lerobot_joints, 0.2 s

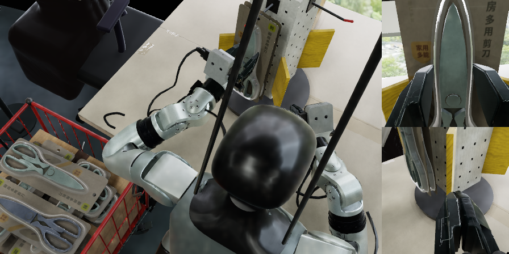R joints -36 -21 13 -42 49 63 -12, 306 17 165, 70 69 -18, 70 -71 -1, 0. L joints -15 54 2 -43 -58 20 31, 334 155 244, 96 -18 20, -18 -98 -2, 37. Camera -213 -34 870, 44 27 -86, 52 -86 0
{"right_j1.pos": -35.6, "right_j2.pos": -20.8, "right_j3.pos": 13.1, "right_j4.pos": -41.8, "right_j5.pos": 48.5, "right_j6.pos": 63.0, "right_j7.pos": -12.4, "right_grip.pos": 0, "left_j1.pos": -15.1, "left_j2.pos": 54.3, "left_j3.pos": 1.9, "left_j4.pos": -43.3, "left_j5.pos": -58.2, "left_j6.pos": 20.5, "left_j7.pos": 31.0, "left_grip.pos": 45}

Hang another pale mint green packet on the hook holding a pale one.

{"right_j1.pos": -35.6, "right_j2.pos": -20.8, "right_j3.pos": 13.1, "right_j4.pos": -41.8, "right_j5.pos": 48.5, "right_j6.pos": 63.0, "right_j7.pos": -12.4, "right_grip.pos": 0, "left_j1.pos": -15.7, "left_j2.pos": 54.2, "left_j3.pos": 1.2, "left_j4.pos": -43.1, "left_j5.pos": -58.0, "left_j6.pos": 20.5, "left_j7.pos": 31.8, "left_grip.pos": 72}
